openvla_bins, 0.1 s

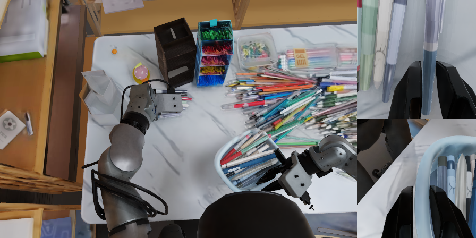R 200 156 620, -69 53 49, -56 -82 11, 13. L -74 -8 781, 7 28 96, 11 95 -28, 13. Camera 749, 0 -32 -95

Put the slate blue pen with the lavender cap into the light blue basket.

128 128 128 128 128 128 13 129 128 128 128 128 128 0
